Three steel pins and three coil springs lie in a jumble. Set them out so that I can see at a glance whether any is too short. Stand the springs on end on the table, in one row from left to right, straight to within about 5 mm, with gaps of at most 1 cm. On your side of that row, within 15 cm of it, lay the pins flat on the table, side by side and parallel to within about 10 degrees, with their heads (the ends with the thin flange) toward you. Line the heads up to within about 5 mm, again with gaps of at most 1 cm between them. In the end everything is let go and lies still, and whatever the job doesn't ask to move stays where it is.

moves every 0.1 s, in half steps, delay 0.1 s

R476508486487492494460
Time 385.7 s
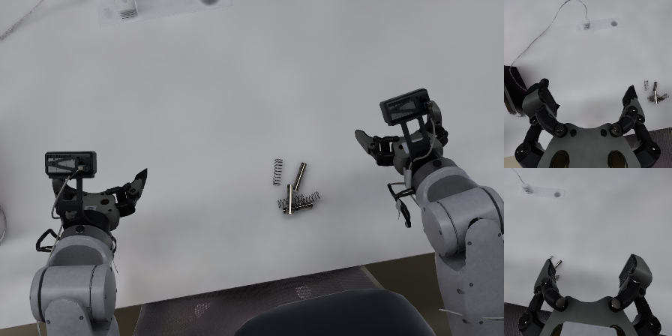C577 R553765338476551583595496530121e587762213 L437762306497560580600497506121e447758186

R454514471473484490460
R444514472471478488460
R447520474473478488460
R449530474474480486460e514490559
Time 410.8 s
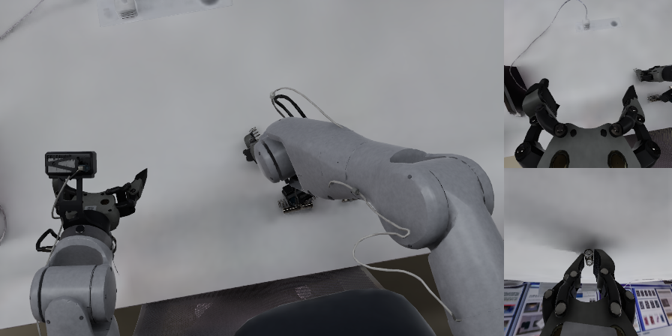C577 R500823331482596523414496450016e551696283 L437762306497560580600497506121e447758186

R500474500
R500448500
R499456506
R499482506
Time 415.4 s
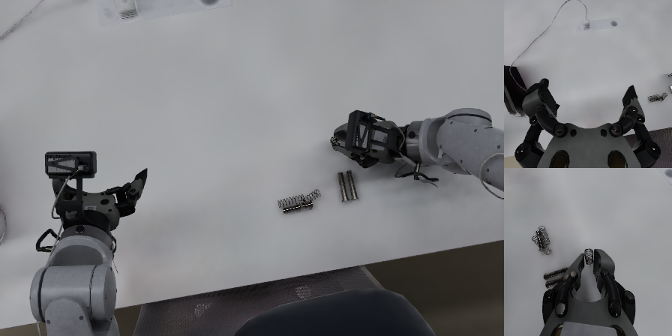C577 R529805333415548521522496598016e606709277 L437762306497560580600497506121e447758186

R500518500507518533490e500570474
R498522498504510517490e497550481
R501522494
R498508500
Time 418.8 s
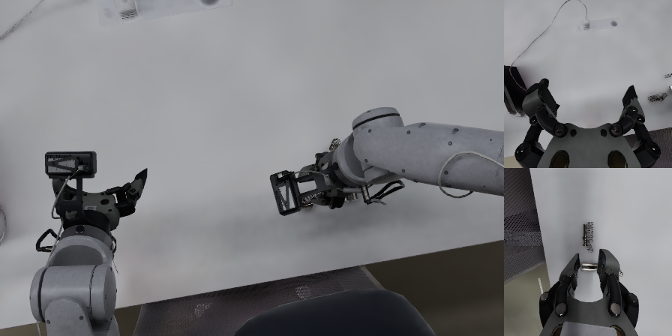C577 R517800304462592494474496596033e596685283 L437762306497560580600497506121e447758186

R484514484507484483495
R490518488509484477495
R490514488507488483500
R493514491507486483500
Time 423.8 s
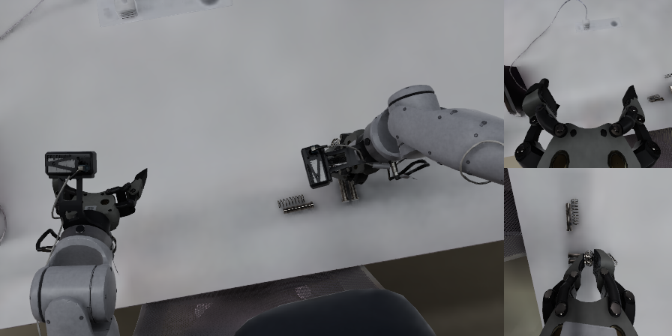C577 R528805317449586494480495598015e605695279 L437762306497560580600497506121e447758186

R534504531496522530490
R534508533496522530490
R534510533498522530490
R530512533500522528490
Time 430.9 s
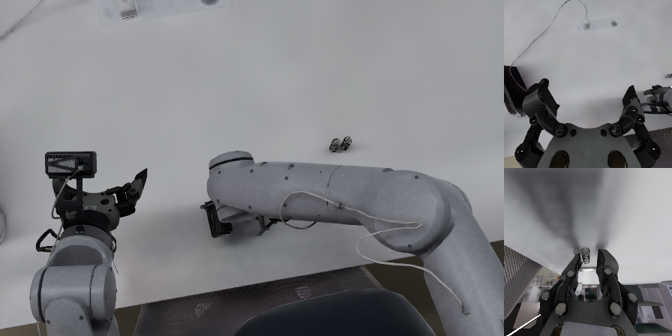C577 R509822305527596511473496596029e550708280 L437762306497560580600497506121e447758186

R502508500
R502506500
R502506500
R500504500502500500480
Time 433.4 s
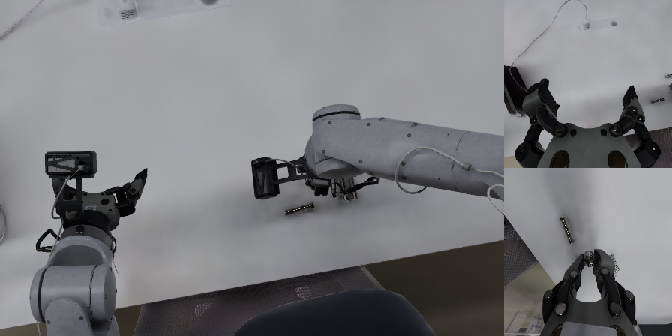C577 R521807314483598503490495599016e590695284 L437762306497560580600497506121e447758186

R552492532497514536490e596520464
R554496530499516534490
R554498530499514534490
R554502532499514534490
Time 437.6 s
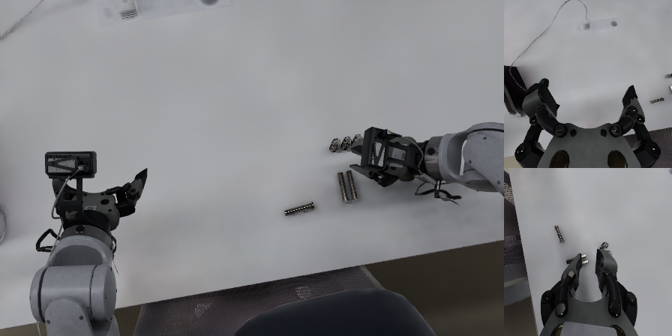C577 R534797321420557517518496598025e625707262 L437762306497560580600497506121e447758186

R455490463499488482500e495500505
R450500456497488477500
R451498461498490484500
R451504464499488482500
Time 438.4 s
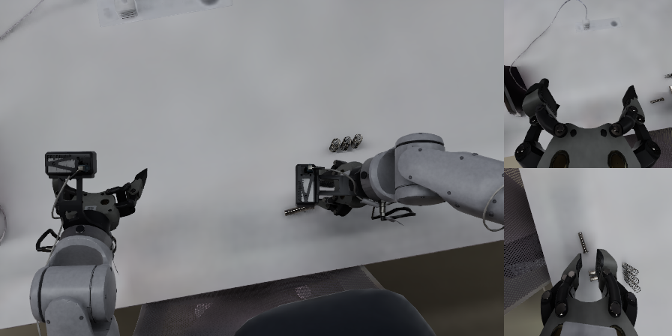C577 R518802305440580505503495600025e617706270 L437762306497560580600497506121e447758186

R475514480500488484500
R484514488501488480500
R489518492502488474500
R485510494503490482500e463510517
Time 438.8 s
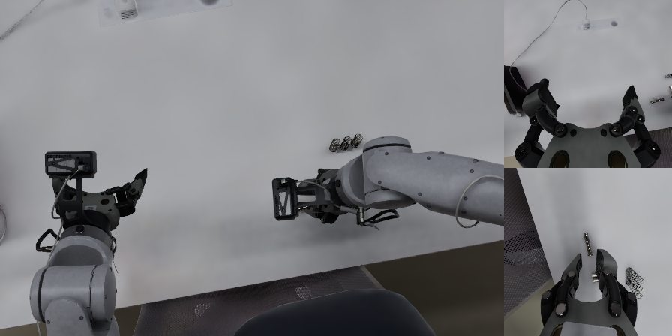C577 R515806301454589501494495600025e609706275 L437762306497560580600497506121e447758186

R490510497503490478500e461510517
R497514495502488474500
R488508496502490484500
R494508499505490480500
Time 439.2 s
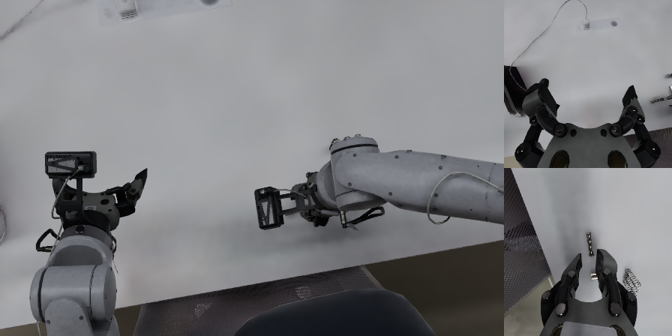C577 R514810300469595500486495599025e601707280 L437762306497560580600497506121e447758186

R500512500506486471500
R494510499507484469500
R494510499507484469500
R494506499505490482500
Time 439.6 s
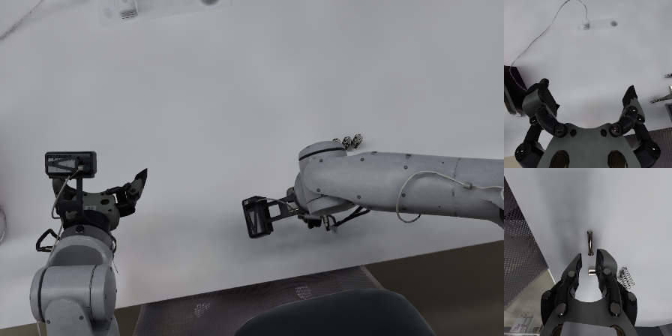C577 R516813300489599502476495597025e591707283 L437762306497560580600497506121e447758186

R494502501501496496500
hold
hold
hold
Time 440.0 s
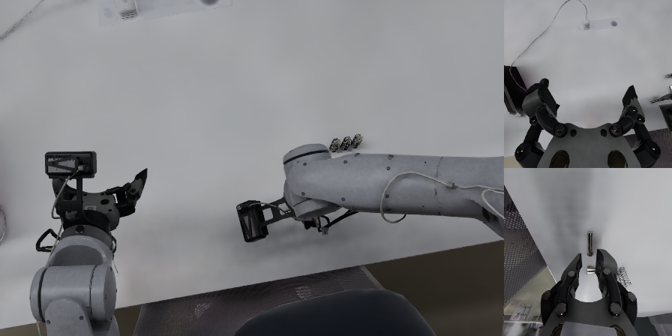C577 R515814300493600503473496596025e586707284 L437762306497560580600497506121e447758186

hold
R498512500500498500500
R498524502
R500526500
R500522498
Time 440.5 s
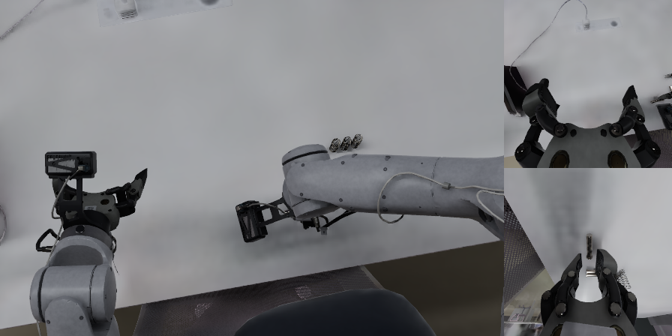C577 R515816300493600503472495596025e585708284 L437762306497560580600497506121e447758186

R500518498
R500516498
R502516500
R500512500
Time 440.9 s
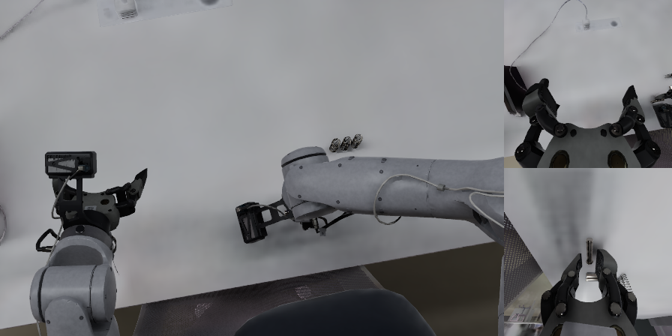C577 R515820300493600503472495596025e584710284 L437762306497560580600497506121e447758186

R500512498
R500514498
R502510498
R502504500500500498481
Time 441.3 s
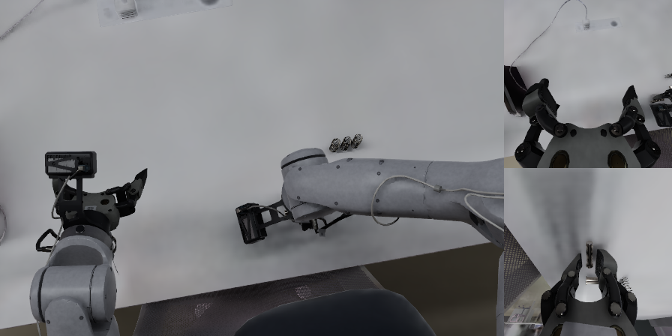C577 R515822300493600503472496596025e583711283 L437762306497560580600497506121e447758186

R500502500500498500481
R500502500500500500490
hold
hold
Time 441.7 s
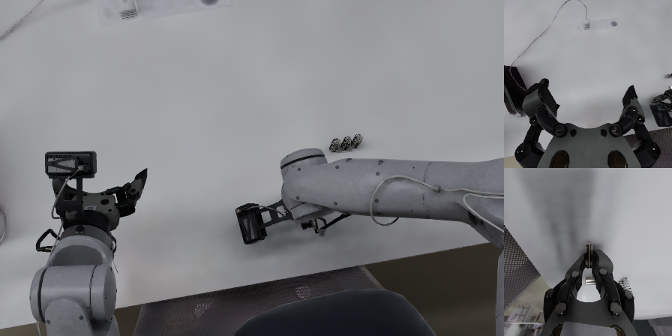C577 R515822300493600503472495596010e583711283 L437762306497560580600497506121e447758186

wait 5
R502476498
R502450498
R505448509502516500500
R514460514502532500500
R524476514502536500500
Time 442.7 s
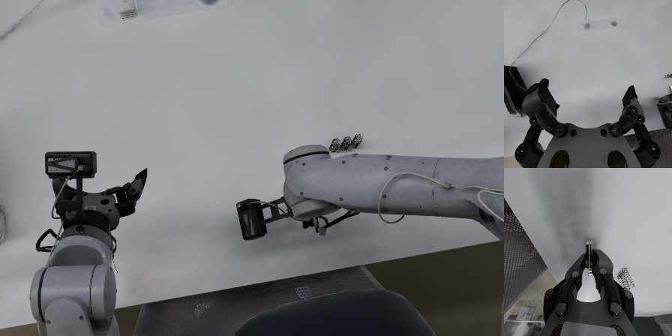C577 R516815300494600503480496598010e586708284 L437762306497560580600497506121e447758186

R528482516502536502500
R532488515500536502500e538510487
R534490515500538500500e536512487
R533496511500540500500
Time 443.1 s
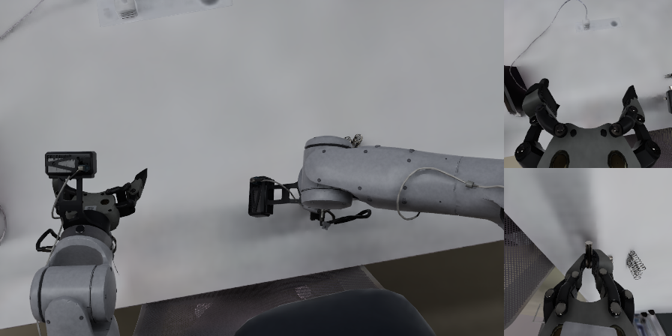C577 R523812304495600505507495600010e593708282 L437762306497560580600497506121e447758186

R532496513500538500500
R534496513500536502500
R534498515500538502500
R534500515500538500500
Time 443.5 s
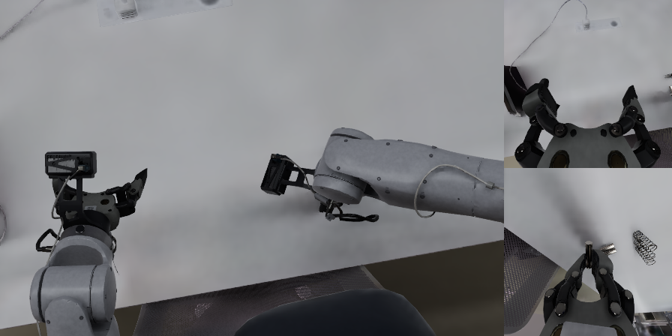C577 R530811308497600506534495594010e599709280 L437762306497560580600497506121e447758186

R532500515500538500500
R532502513500538500500
R534504515500538500500
R532506515500538502500
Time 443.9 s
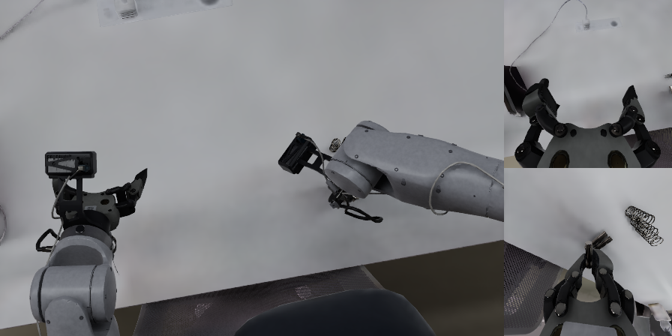C577 R538812311499600507559495581010e603710278 L437762306497560580600497506121e447758186

R532506515500538502500
R531510513500538500500
R529512512502538500500
R517506509500522500500
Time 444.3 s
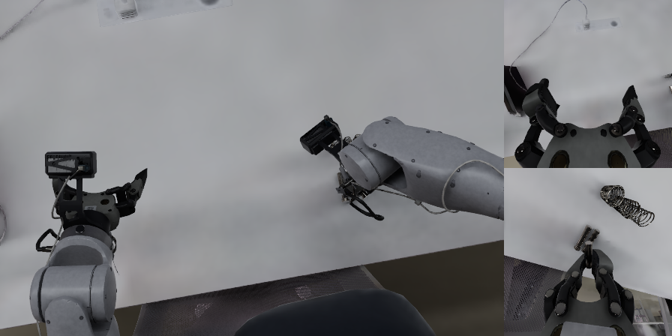C577 R545814314501600507579495561010e607712275 L437762306497560580600497506121e447758186

R511506506500522500500
R509508507500532500500e508522487
R510510503500536502500e508526485
R508512501500538502500
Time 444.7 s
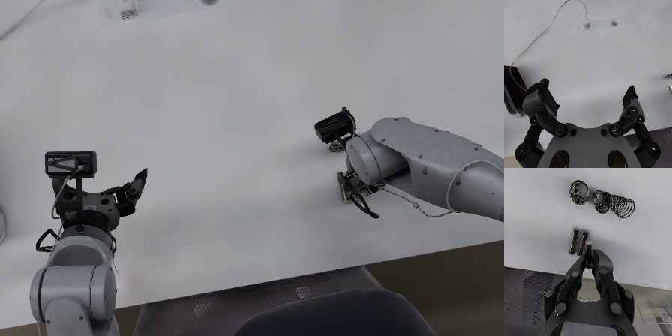C577 R548815315502600507590495544010e608714273 L437762306497560580600497506121e447758186

R506512503500538500500
R502512502500538500500
R498512502500520502500
R496514499
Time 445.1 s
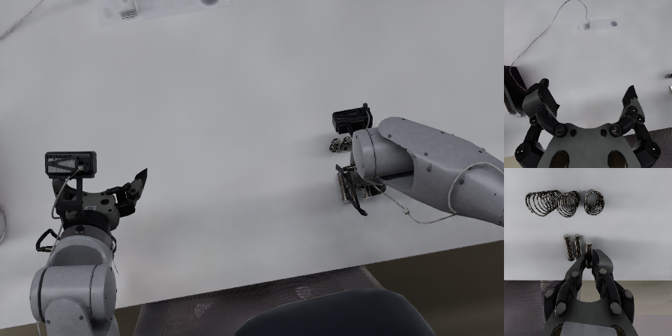C577 R551818315504600506598495520010e609718271 L437762306497560580600497506121e447758186

R498508500
hold
R498498502
R497498504
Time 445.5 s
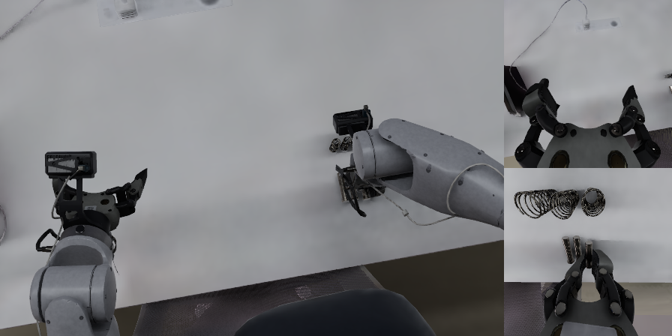C577 R551820315504600506598495519010e609719271 L437762306497560580600497506121e447758186

R497498504
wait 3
R498504502
R499508504
R500506500
R500504498
R500502498500502500506
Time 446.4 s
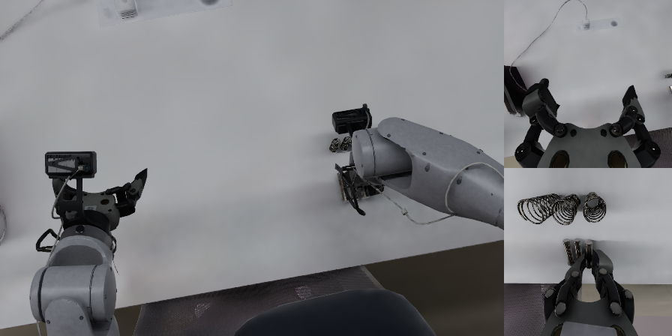C577 R550820316503600506598495519010e608720271 L437762306497560580600497506121e447758186

R500502498500502500506
R500500498500500498505
hold
hold
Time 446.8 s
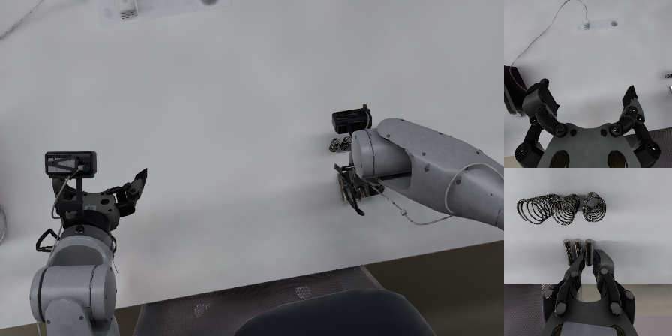C577 R550820316504600506598495518014e608720271 L437762306497560580600497506121e447758186

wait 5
R500474500
R500448500
R501422506502500502540
R501406506502500502540
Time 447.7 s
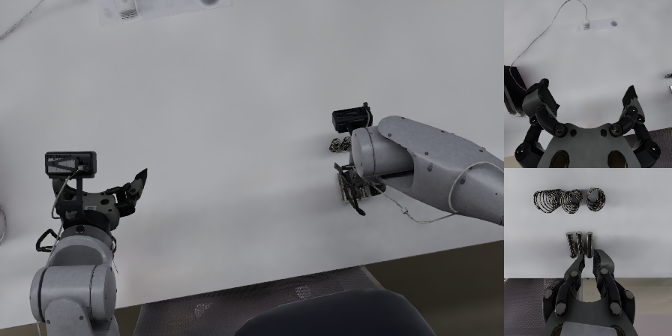C577 R550814315504600506598495519021e610716272 L437762306497560580600497506121e447758186

R501398506502500500540
R501398508502500500534
R501440506502500500522
R501480506502500500509
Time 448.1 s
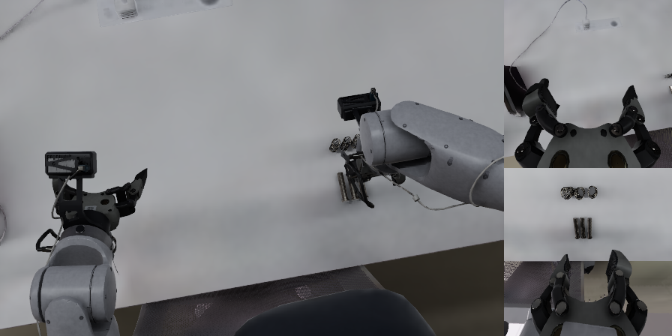C577 R550795315504600506598495519074e614708272 L437762306497560580600497506121e447758186

hold
hold
hold
hold
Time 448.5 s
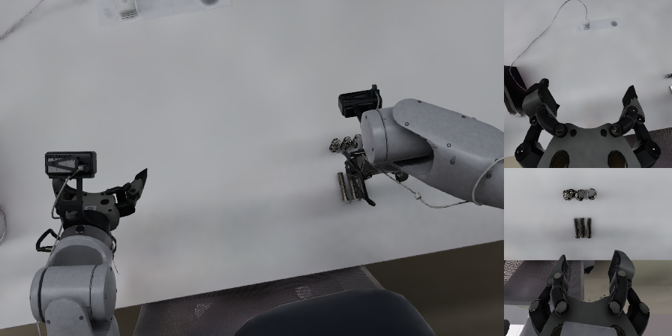C577 R550794315504600506598495519079e614707272 L437762306497560580600497506121e447758186

hold
hold
hold
hold
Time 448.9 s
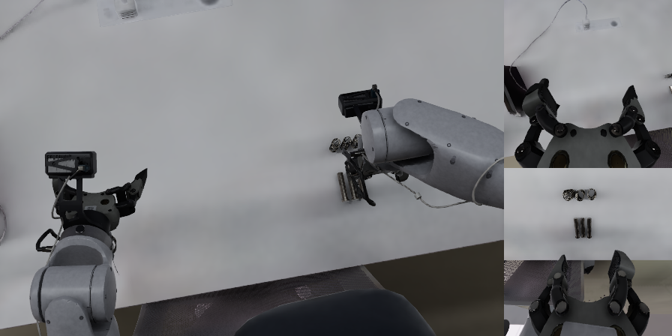C577 R550794316504600506598495519079e614707272 L437762306497560580600497506121e447758186

hold
hold
hold
hold
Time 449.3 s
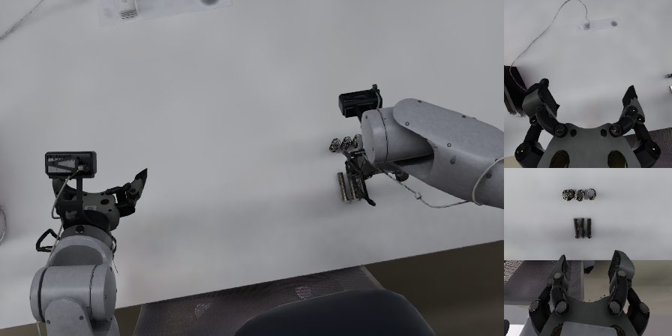C577 R550794316504600506598495519079e614707272 L437762306497560580600497506121e447758186

done
